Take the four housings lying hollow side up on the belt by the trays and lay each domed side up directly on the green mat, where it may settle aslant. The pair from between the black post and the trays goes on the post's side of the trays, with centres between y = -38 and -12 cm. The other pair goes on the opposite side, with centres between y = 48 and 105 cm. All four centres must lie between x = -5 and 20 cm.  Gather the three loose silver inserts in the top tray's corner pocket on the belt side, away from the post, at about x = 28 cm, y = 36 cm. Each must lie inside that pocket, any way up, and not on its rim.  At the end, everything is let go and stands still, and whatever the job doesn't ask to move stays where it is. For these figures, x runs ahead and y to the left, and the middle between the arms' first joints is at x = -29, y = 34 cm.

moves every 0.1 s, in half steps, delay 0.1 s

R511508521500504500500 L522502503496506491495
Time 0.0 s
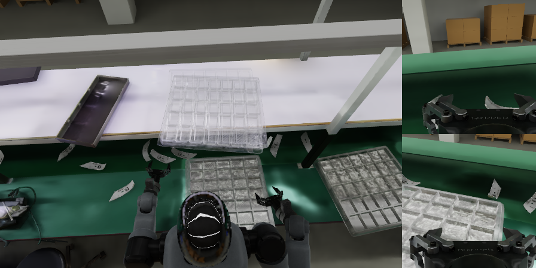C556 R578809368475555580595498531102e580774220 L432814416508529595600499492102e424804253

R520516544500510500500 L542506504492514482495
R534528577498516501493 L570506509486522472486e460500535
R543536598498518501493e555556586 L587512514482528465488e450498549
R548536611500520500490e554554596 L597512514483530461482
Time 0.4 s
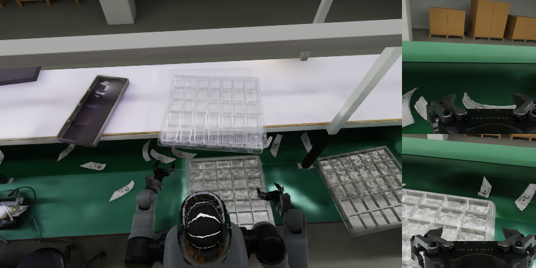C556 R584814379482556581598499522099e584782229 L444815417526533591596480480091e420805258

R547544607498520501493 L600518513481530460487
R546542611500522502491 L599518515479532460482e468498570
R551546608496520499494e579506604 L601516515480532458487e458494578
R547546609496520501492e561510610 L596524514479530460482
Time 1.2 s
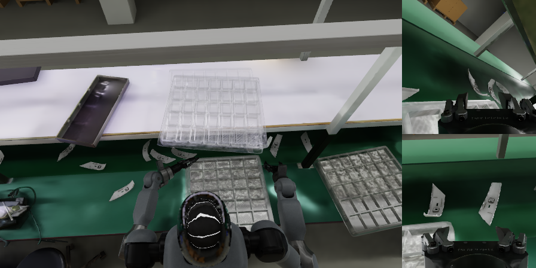C556 R606830424508558581599500490079e602793272 L489817421581518556547423457050e414804290

R553544610498524501494e497508619 L594530513479530462488
R553544610498522501491 L573524512481524470488
R553544610498522501494 L551526511485516480493e508474576
R551546608496524501492 L521518507492508490500e491478543
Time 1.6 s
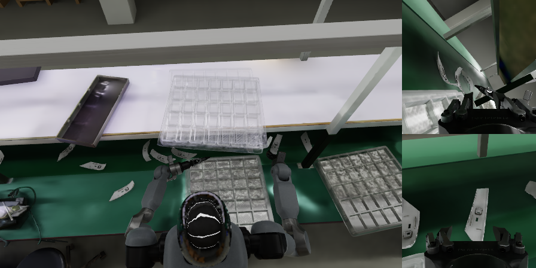C556 R617839446521559578596501474070e600796296 L507819424593501537516409461033e417801308

R547544607496522501494e472478629 L504518501
R536534585498518501494e484470605 L494510500
R533528558498514501500 L500502502
R515520529498506501500 L500500502e475488508
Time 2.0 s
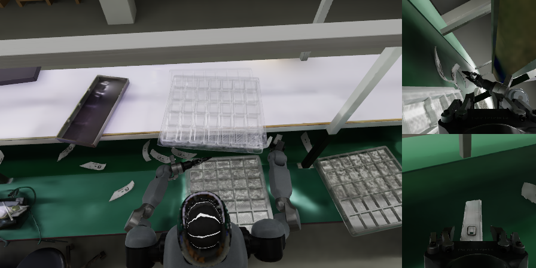C556 R626845465532560573592501460062e594793319 L508822424594500535513408463030e416798313

R502510509 Le476488506
L499506498
hold
hold
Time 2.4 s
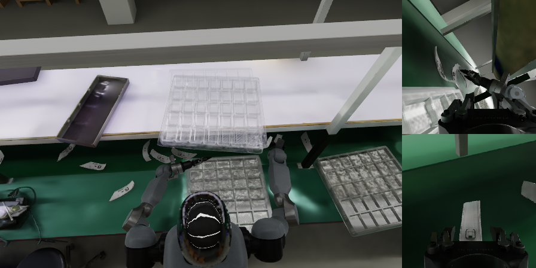C556 R627847467533561572591501458061e593791323 L508822424594500534514408463030e414797314

hold
hold
hold
hold
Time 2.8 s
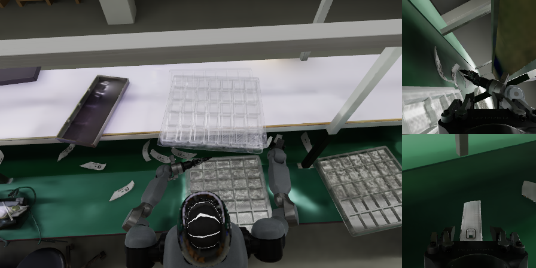C556 R627847467532561572591501458061e593791323 L508822424594500535513408463030e414797314

hold
hold
R505506512498504501500
R509514523493506502500
R514522534493506502500
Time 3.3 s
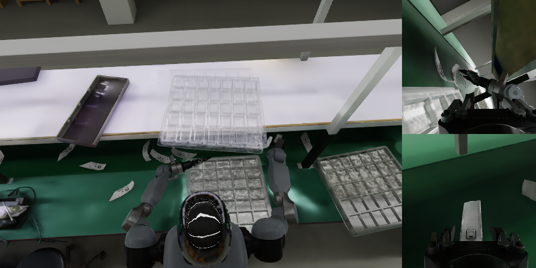C556 R627848469533562571590501457061e592790326 L508822424594500535513408463030e414797314

R519532538491506504500
R519536532493504502500
R517532529
R515530516
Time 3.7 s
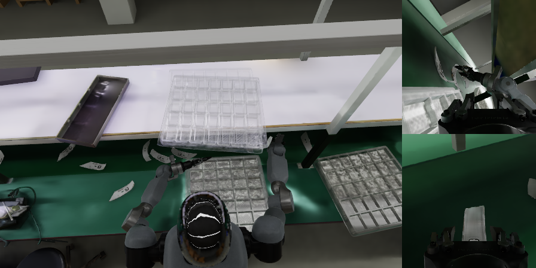C556 R630853477534565568589501455061e588784338 L508822424594500535513408463030e414797314

R512522509
R509512504
R504506501
R502504500498502501466
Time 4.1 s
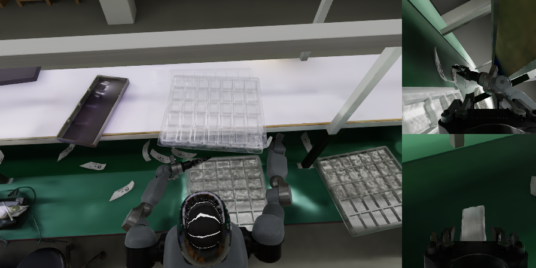C556 R632857479534565567589500455061e586779344 L508822424594500535513408463030e414797314

R500502502500502500466
R500500500500500500476
R501502496500500500486
R502502499500500500486
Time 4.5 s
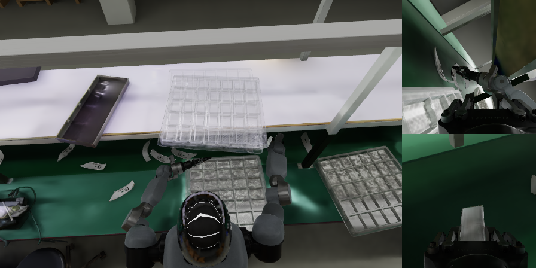C556 R632857479534566567589501454042e586779345 L508822424594500535513408463030e414797314

R502502499500500500486
hold
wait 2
R502488499
R500474498
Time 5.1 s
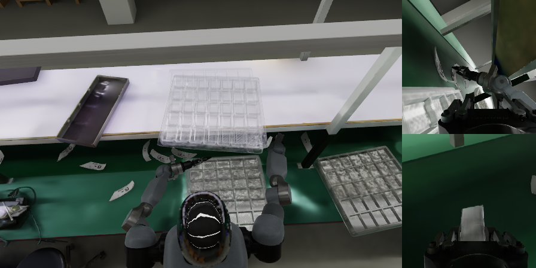C556 R632857479534566567589501454042e586779344 L508822424594500535513408463030e414797314

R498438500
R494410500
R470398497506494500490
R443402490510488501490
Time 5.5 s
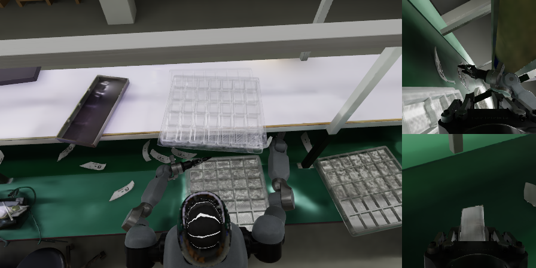C556 R631846477534567566589500454042e589783338 L508822424594500535513408463030e414797314

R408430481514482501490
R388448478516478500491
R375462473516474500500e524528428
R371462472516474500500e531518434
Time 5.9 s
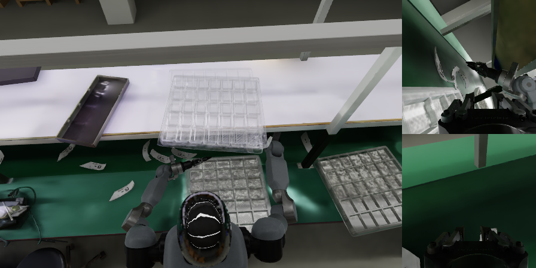C556 R612833473524560576594505466028e592790326 L508822424594500535513408463030e414797314

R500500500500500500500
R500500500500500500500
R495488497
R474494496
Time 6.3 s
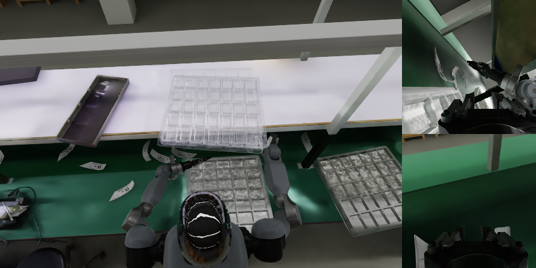C556 R605831471520558579596505472027e596791321 L508822424594500535513408463030e414797314

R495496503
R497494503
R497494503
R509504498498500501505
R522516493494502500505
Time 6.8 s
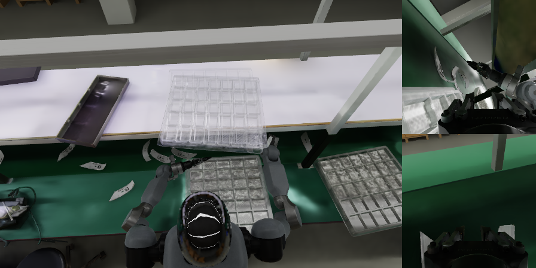C556 R603831471519558580596506473028e596791320 L508822424594500535513408463030e414797314

R548534483487504501515
R561546478481506501513e537470509
R569548478482506499519e542462513
R571546479482504498513
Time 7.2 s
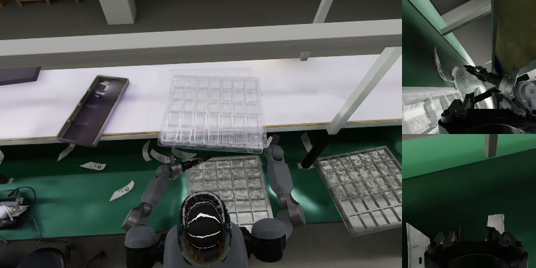C556 R612838467520565573595505470044e599788321 L508822424594500535513408463030e414797314

R552544480484504500514
R541532486488504499508
R518514492494502500505e519480507
R509506496e518484502
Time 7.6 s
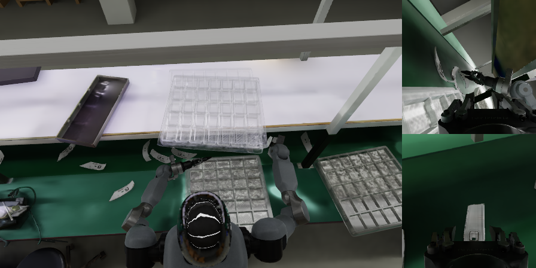C556 R621846464521572566595502468059e603784323 L508822424594500535513408463030e414797314

R508498500
hold
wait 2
R506512508500504498500
R510522517500508498500
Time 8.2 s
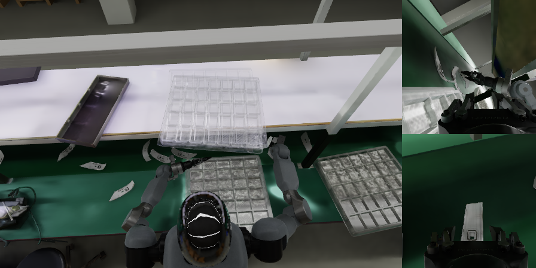C556 R622846464522572566594501467060e604782325 L508822424594500535513408463030e414797314

R506538526498508501500
R511544532498508501500e477482552
R513542532498506500500e481476551
R514540526
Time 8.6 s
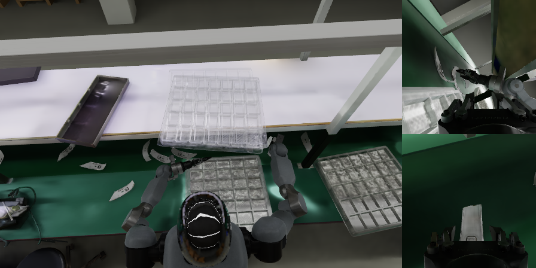C556 R625853470526572564592501462060e600781332 L508822424594500535513408463030e414797314

R507530520
R505522512
R502512507
R499506504
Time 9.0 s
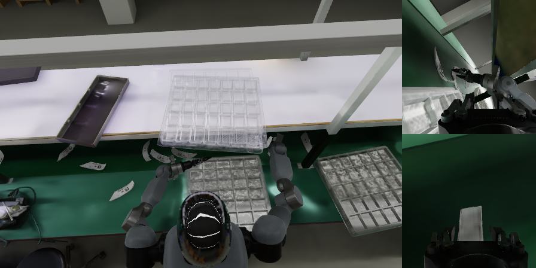C556 R627858473527572564592500461060e596778339 L508822424594500535513408463030e414797314

R497504503500500500465
R493502502502500500465
R493502502500500502475
R494502500500500502484e505492503
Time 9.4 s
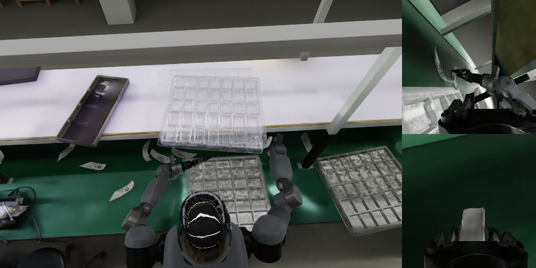C556 R627858474527572564592500461042e596777339 L508822424594500535513408463030e414797314

R496502501500500502484e506494501
R500502498500498498484
hold
hold
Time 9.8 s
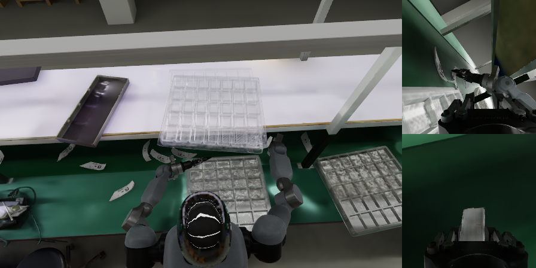C556 R627858474527572564592500461042e596777340 L508822424594500535513408463030e414797314

hold
hold
hold
R498488500
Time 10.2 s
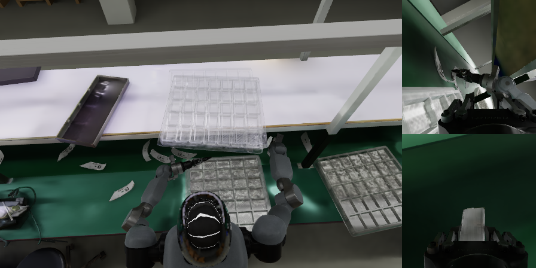C556 R627858474527572564592500461042e597777339 L508822424594500535513408463030e414797314

R498476500
R502442500
R503414497
R478402497506496500490
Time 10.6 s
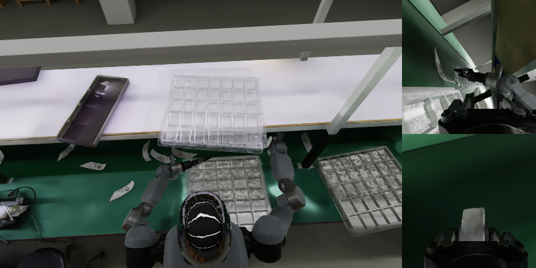C556 R626852473527573563592500461042e600777336 L508822424594500535513408463030e414797314

R454404493508490500490
R418430483513482499490e546496450
R400444481519478499490e547496446
R385464473517474498490
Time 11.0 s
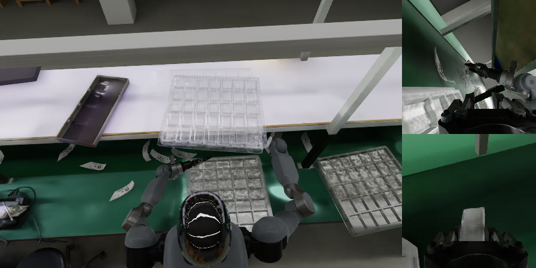C556 R614836471521568570595503469042e608777328 L508822424594500535513408463030e414797314

R379466474516474500490
R380460476516474500490
R380462476517474498490
R383462475519476499490
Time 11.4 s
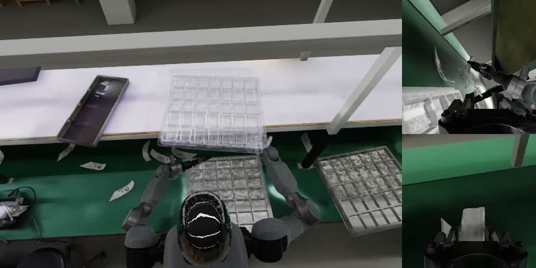C556 R590829466507559580599506487042e612778319 L508822424594500535513408463030e414797314

R379464474518476501490e513496481
R379464474516474500490e510496486
R381462474516474500490
R383464475518476501490
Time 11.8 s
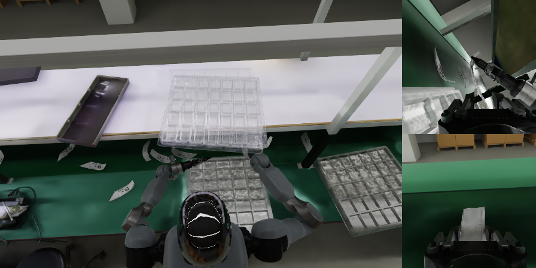C556 R565821461492549587600506505042e614778315 L508822424594500535513408463030e414797314

R379466474518474501490
R377466471516474502490
R381462474516476502490
R381462474516476502490e473528501
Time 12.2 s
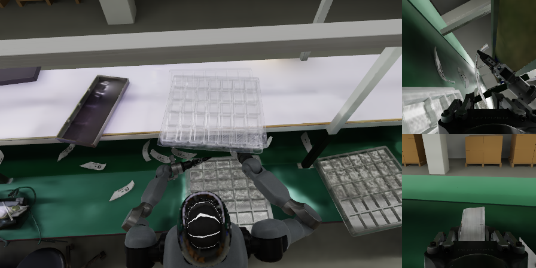C556 R541815455476538590597504524042e612780314 L508822424594500535513408463030e414797314

R383464475516476500490e468530502
R410472481514482501490
R433478487510486502490
R468486496506494501490
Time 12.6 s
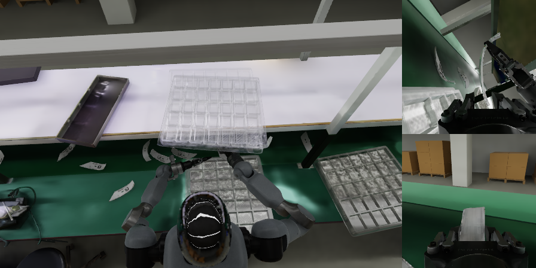C556 R519809451462529588592501539042e608785315 L508822424594500535513408463030e414797314

R489488501
R500494502
R501494502
R501494502
R501494502
R501496502
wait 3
L515496508494500499500
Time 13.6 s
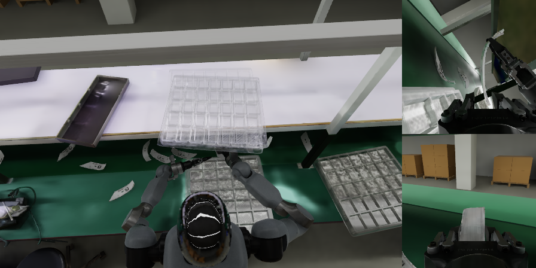C556 R517808450461527588591501540042e607785316 L508822424594500535513408463030e414797315

L529494516490500498500
L546488522488500497500
L551492525488500497500e515484539
L552494523494502499500e510478544
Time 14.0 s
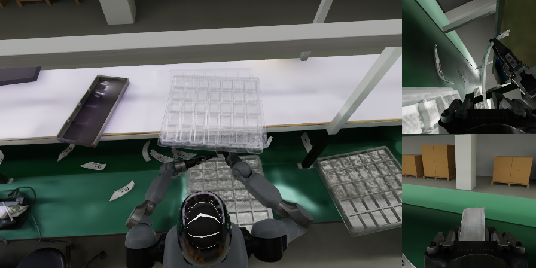C556 R517808450461527588591501540042e607785316 L515820428594500535512405470030e418797318

L547506518
L533506515
L525504508
L511506505498498500469e487484517
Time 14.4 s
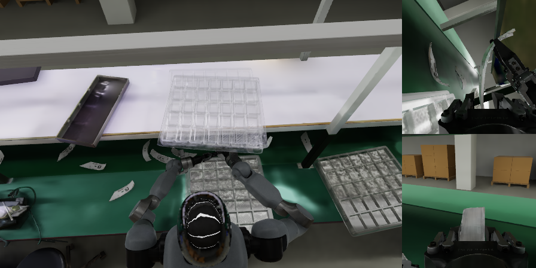C556 R517807450461527588592501540042e607785316 L523819431594501534511405471030e421794324

L510504502498500500469e479480519
L502510499499502504481
hold
hold
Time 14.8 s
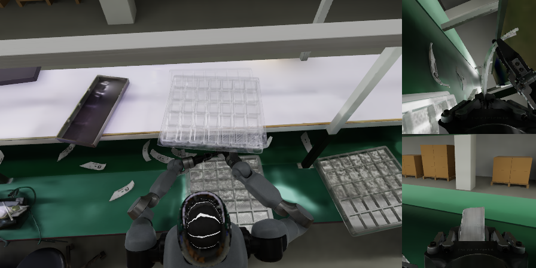C556 R517807450461526588592501540042e607785316 L525819432594501534511405471003e419792327

hold
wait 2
R501500496500498500525
R501498494500498500525
R504498491500500500520
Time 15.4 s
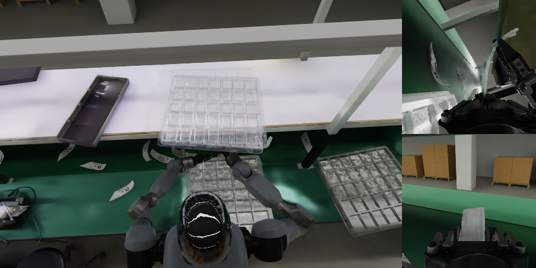C556 R517807450460526588591501541053e607785316 L525820432594501534512405472003e419791327

R505498489498500500506 Le480482514
R513494474 Le477478517
R520488460
R530496431502502500500
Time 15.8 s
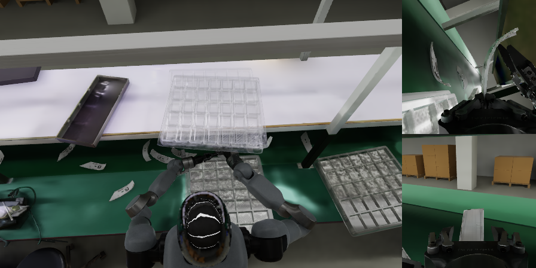C556 R518806447460527588591501541065e610783312 L525820432594502534512405472003e417789329

R535500410
R534524397502502500500 Le482480516
R532536397505504503500e532484407 Le479476519
R531554394503504503500e524488405 L498502500522500510497
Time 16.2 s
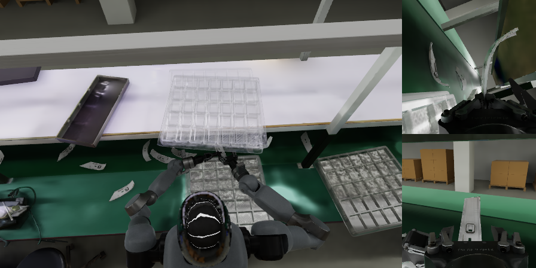C556 R525807430462523590592501539065e619778299 L525820432594501534511405472003e416788330

R533556395503506503500 L500500498542500515497
R534552399503506503500 L500498498568502523497
R531556401501504502500 L500496500589502533497
R524546420501502502500 L498496500595502534497
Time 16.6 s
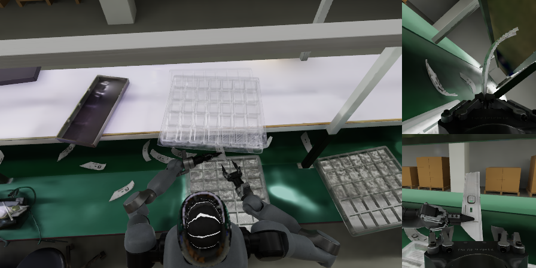C556 R532816409465517592594502535065e623774283 L525820432594502534525427437003e414785332

R520538439500502500500e504488458 L499494496596504535497
R514522470e499498473 L501496494596504535497
R507512489 L499496496596502535497e489490503
R502500500 L499496496596502535497e490494499
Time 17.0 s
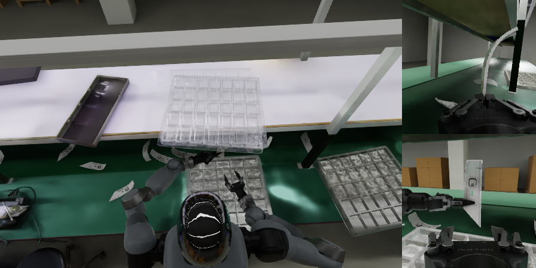C556 R535821399466517592594502535065e625771276 L525821432594503535535498406003e411782334

L499492496595504530497
L500492492595504532497
L498496491595504534497
L499494487598506535497
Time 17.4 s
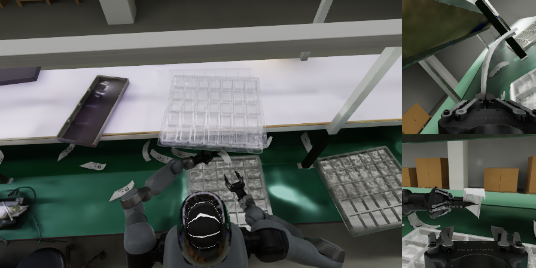C556 R535821399466517593594502534065e625772276 L525821432593503537525569432003e410781334

L503492488604506537497e495494503
R493504519 L501494486608506538497
R486508540 L502496484611508540497
R483508551 L503498480591508533497
